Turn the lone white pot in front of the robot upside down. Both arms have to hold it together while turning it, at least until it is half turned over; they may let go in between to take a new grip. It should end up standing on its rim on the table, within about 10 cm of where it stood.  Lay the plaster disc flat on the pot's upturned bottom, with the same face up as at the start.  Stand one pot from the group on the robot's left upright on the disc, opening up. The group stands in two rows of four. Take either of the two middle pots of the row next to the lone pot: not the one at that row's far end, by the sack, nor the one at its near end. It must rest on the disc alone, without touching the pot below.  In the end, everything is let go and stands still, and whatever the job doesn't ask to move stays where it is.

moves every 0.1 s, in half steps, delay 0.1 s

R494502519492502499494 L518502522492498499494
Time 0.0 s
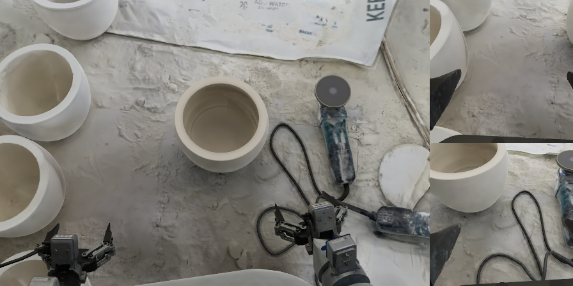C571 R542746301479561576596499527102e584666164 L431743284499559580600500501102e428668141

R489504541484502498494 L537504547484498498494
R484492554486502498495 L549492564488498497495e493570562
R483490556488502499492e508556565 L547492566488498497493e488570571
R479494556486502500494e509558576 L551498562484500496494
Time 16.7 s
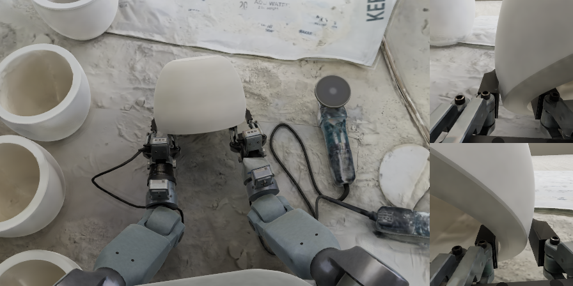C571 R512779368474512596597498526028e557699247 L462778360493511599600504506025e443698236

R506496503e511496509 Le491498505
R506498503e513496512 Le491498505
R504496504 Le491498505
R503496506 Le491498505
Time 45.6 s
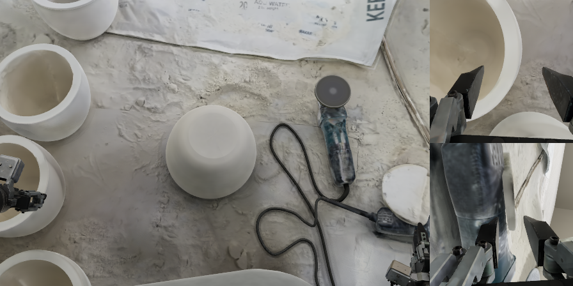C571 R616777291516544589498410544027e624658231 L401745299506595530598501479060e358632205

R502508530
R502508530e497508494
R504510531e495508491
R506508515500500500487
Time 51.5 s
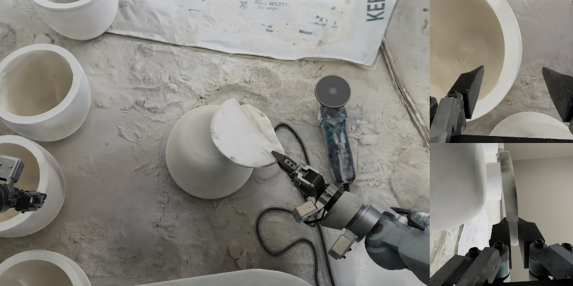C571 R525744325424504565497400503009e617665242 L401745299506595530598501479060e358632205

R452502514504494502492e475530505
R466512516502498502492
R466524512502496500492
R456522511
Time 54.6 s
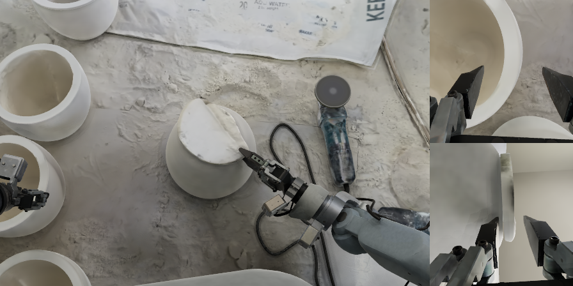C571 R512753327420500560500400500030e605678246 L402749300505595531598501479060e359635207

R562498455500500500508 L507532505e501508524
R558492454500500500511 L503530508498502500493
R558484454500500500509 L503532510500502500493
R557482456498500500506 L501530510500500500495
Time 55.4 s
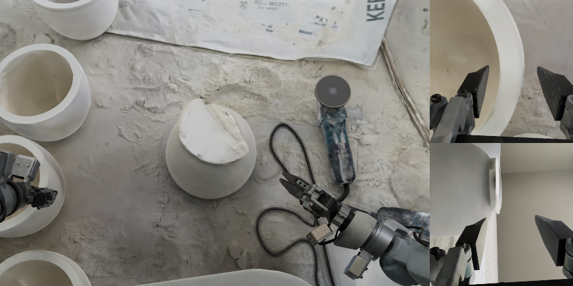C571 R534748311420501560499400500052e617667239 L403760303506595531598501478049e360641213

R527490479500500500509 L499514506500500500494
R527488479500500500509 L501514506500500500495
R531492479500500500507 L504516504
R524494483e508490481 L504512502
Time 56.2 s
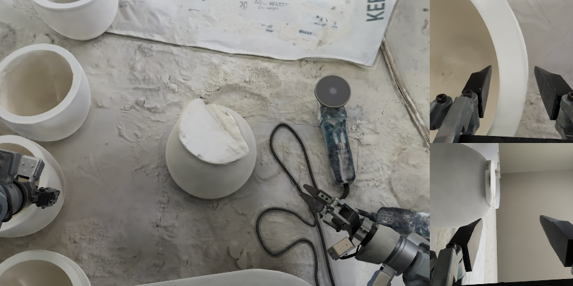C571 R543745304420501560499400500061e621662235 L403765305505595530598501478044e361641219

R513494491 L504506502
R513494493 L504506502
R509496495 L502504502
R506498499 Le499492510
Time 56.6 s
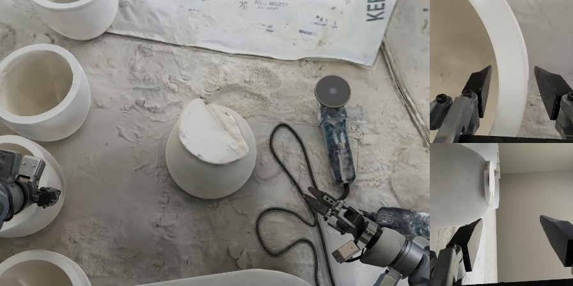C571 R544744303420501560499400500061e622661234 L403766305506595530598501479044e361642219

Le499492510
hold
hold
hold
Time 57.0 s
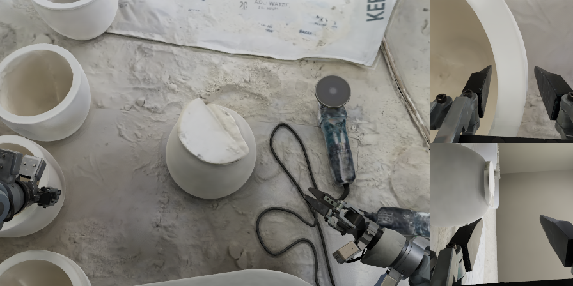C571 R545744303420500560500400500061e622661234 L403766305506595530598501478044e361641220

hold
hold
hold
hold
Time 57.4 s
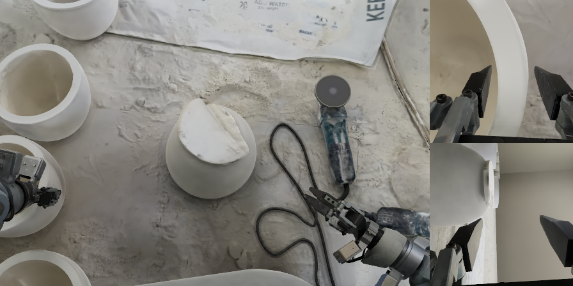C571 R545744303420500560500400500061e622661234 L403766305506595530598501478044e361641221

hold
L502500500500500500478
L500500500500500500478
L500498500500500500463
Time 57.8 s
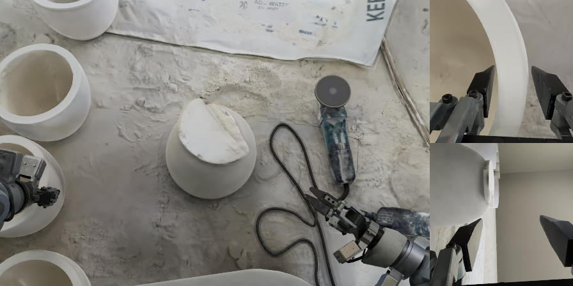C571 R545744303420500560500400500061e622661234 L403766305505595530598501478028e361641221

L502498498500500500473
L500468500500500500474
L502438500500500500474e487460490
L506398515504500500474e484446482
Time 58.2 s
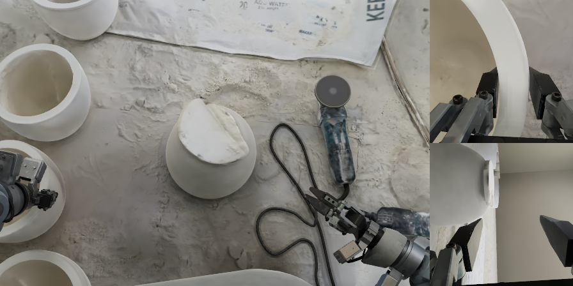C571 R545744303420500560500400500061e622660234 L404763301507596527598499479027e360638219

L510372531508502501490
L531370530508506501490
L549374530508508501490
L563378532508510499490
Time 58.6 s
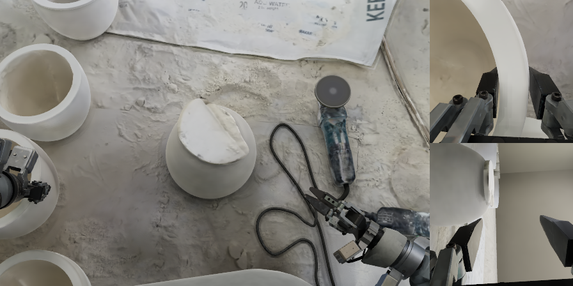C571 R545744303420500560500400500061e622660234 L409741303506596527597500477027e358628218

L563380532506512499490
L567390530506514503490
L575396533506516503490
L581418532508518501490
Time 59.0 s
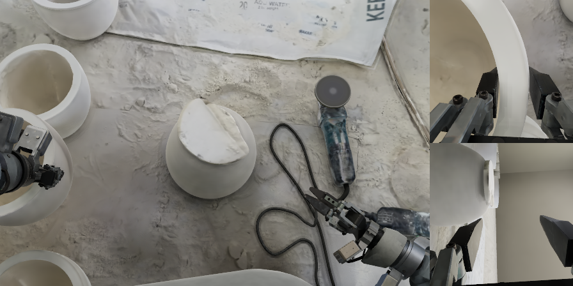C571 R545744303420500560500400500061e622660234 L424722306510596527595499469027e358617227

L569446526506514503490
L564460524504512502490e521466563
L548468522506508501490e517462546
L547472526508508501490
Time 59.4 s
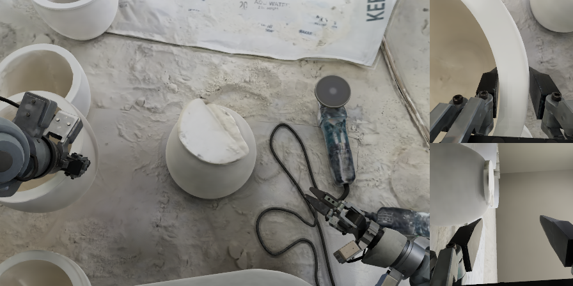C571 R545744303420500560500400500061e622660234 L435716308512596526592499462027e361610237

L554482520504510502490
L576482523502514498490
L549480526506510499490e530462554
L547484528506508501490e536456557
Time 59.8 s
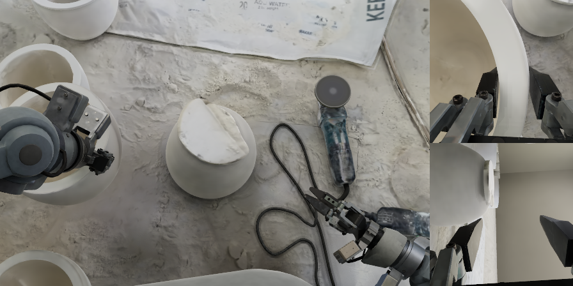C571 R545744303420500560500400500061e622660234 L447714310514596525589499455027e366606249

L555488525504510502490
L573490527504512500490
L549488526506508501490
L549488526506508501490e545466548
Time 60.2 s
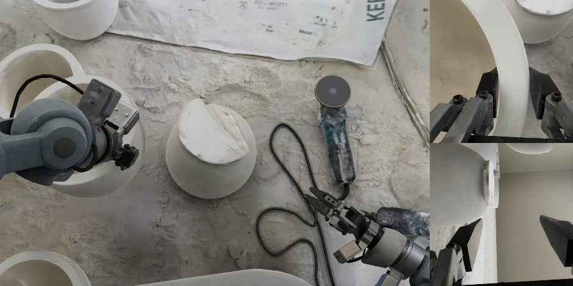C571 R545744303420500560500400500061e622660234 L460713312515596525585500448027e375600262

L561490525504510500490e558460557
L575488527504512498490
L545490525506506501490
L549488526504508498490
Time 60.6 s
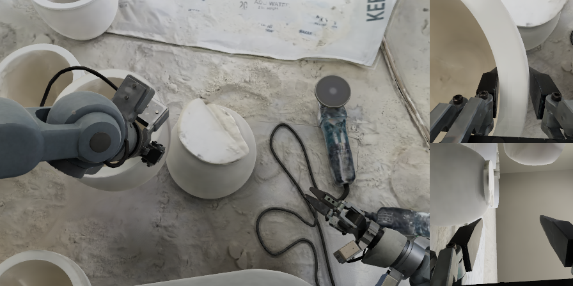C571 R545744303420500560500400500061e622660234 L470714314517596524582500443027e384596271

L563490526504510498490e559474543
L581488528504512498490e575470551
L551486526506508501490
L547488530504508500490
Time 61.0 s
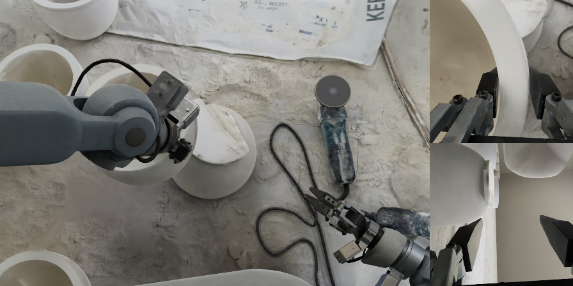C571 R545744303420500560500400500061e622660234 L483714316518596522578500437027e396593279

L565488528504510498490e559482531
L585486528504512496490e572482537
L554486524504508498490
L547490530506506501490
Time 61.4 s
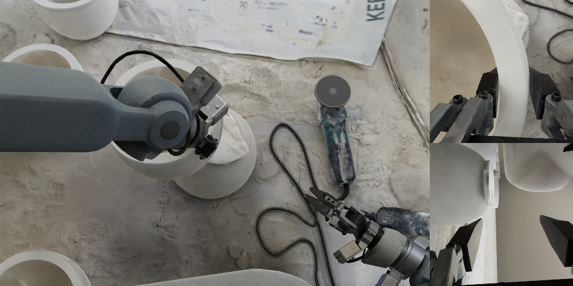C571 R545744303420500560500400500061e622660234 L494714318520596521573500431027e407592285

L559494527504508498490
L570494522504508496490
L550492522504506498490
L536498522
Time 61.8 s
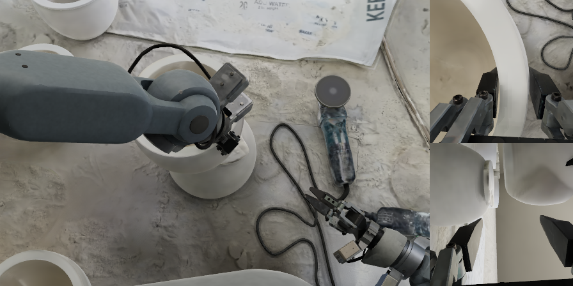C571 R545744303420500560500400500061e622660234 L503715319521596520569500428027e414593288

L534502520
L532502518
L526500517502502496490
L522496519
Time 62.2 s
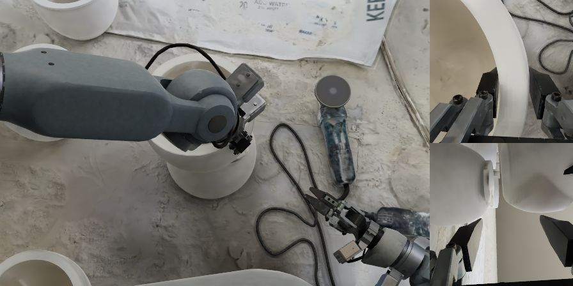C571 R545744303420500560500400500061e622660234 L509717321521596520568500427027e419595291

L520496516
L520496514
L520496516
L520496516
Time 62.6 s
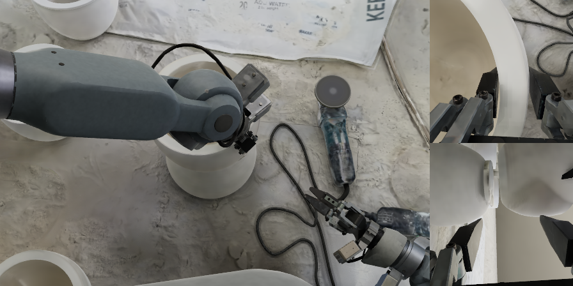C571 R545744303420500560500400500061e622660234 L511719321521596519568500426027e421597292

L516492516
L511490513
L509488513
L509488513
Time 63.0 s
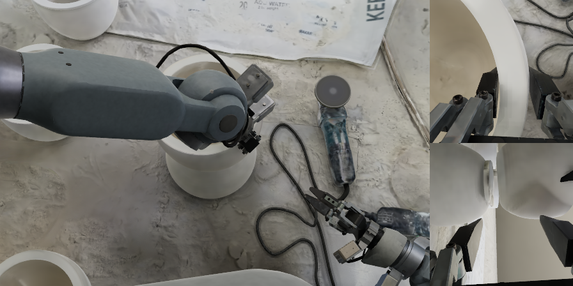C571 R545744303420500560500400500061e622660234 L512720321521596519568500427027e422597292

L507488513
L509488513
L505490513
L501492510
L501496506
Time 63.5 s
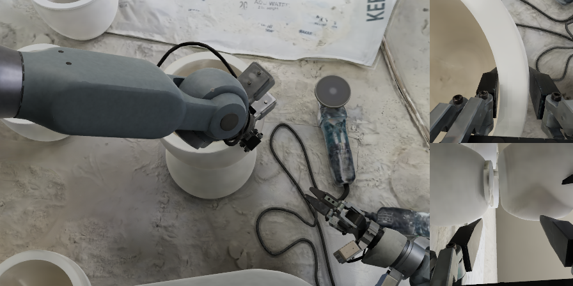C571 R545744303420500560500400500061e622660234 L513719322522595520568500427027e422597292

L502498504
L500498502
hold
hold
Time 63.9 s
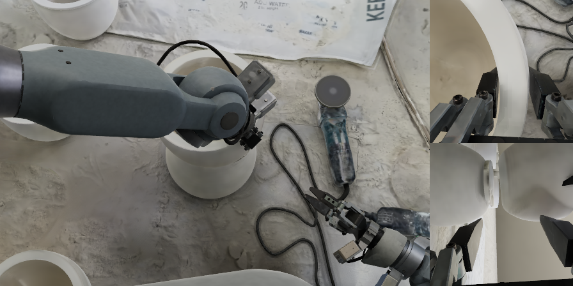C571 R545744303420500560500400500061e622660234 L513718323522595521568500427027e422598292

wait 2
L500510500
L502518500
L500522498
L501524494
L500518496
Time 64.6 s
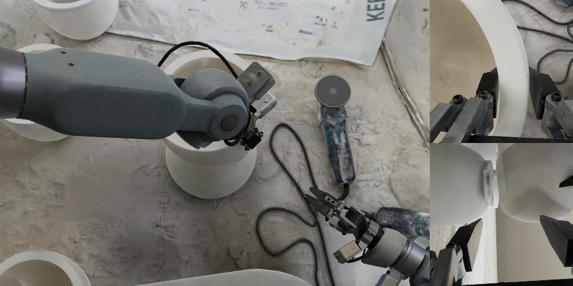C571 R545744303420500560500400500061e622660234 L513720323523595522568500427027e422599293

L500516496
L498514498
L498516496e496522504
L498516496e496522504
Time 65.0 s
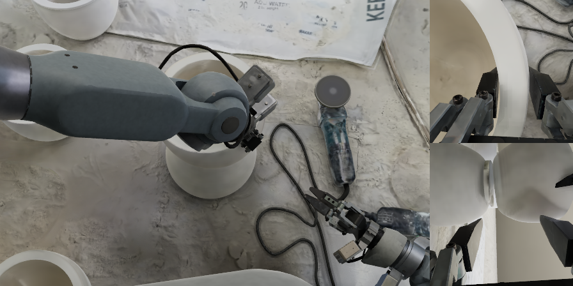C571 R545744303420500560500400500061e622660234 L513722323522595522568501427027e423601293

L500512496
L500506498
L498506498
L498506498
L498506496
L498506496
L498504498
L496504498
L496502498
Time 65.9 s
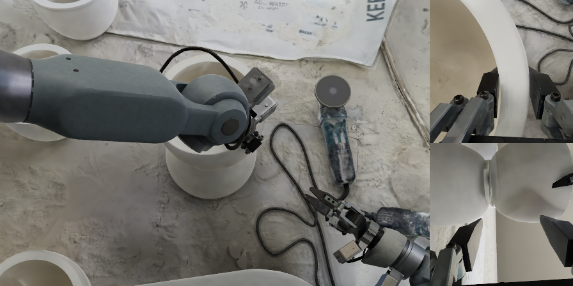C571 R545744303420500560500400500061e622660234 L514723323523595521568500427026e422602293

L498502498
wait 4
L498500500500502502518
L498500498500502502518
L496488498500500500526
L497480492500500500515
L492456485500500498513
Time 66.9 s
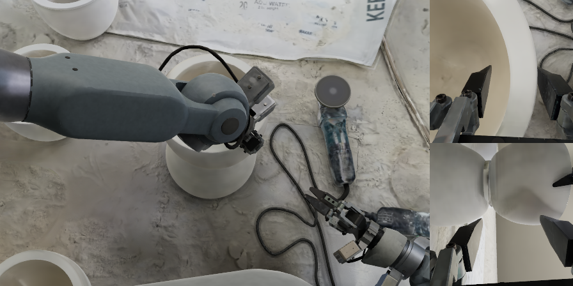C571 R545744303420500560500400500061e622660234 L512722324521595522568502427048e422601293

L490438479498502498507
L481430476498498500507
L475430471500496500505
L460438461500492498500
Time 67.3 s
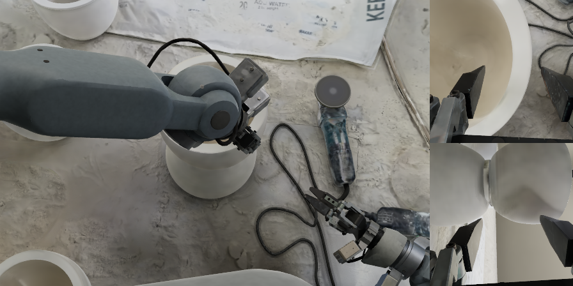C571 R545744303420500560500400500061e622660234 L507709320520595523570502429060e415592289

L451444456498488498500
L470468466498494498500
L496488483
L505500491
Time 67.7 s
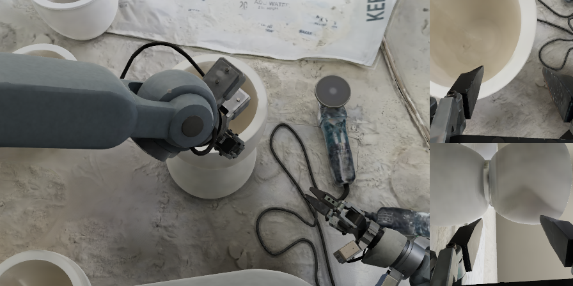C571 R545744303420500560500400500061e622660234 L500702316520595524574502433060e408587284

L505500495
L505500493
L505500493
L503500494
hold
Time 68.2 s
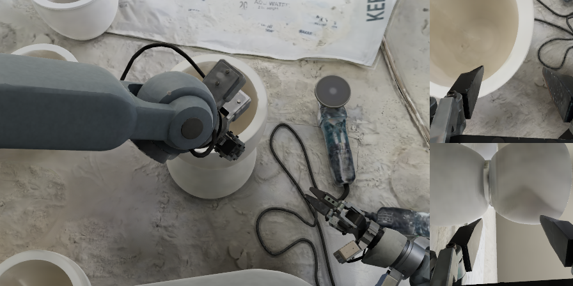C571 R545744303420500560500400500061e622660234 L501702315520595524574501432060e408587284

hold
hold
hold
hold
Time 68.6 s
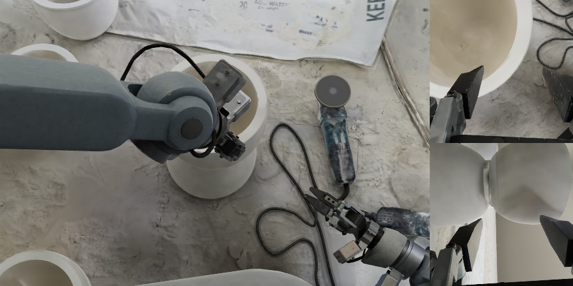C571 R545744303420500560500400500061e622660234 L501702315521595523574501432060e408587284

hold
hold
hold
hold
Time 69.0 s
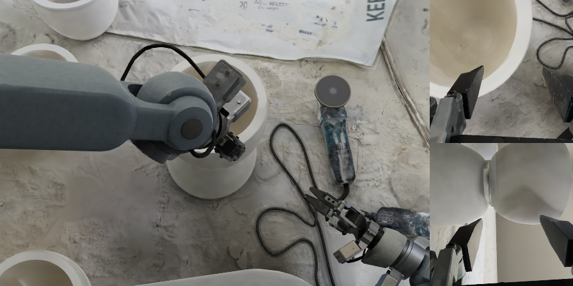C571 R545744303420500560500400500061e622660234 L501702315521595523574501432060e408587284

hold
hold
hold
hold
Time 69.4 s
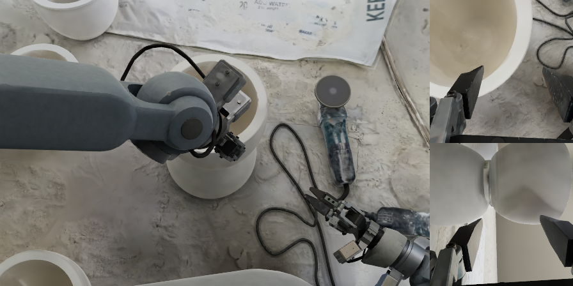C571 R545744303420500560500400500061e622660234 L501702315521595523574501432060e408587284

done
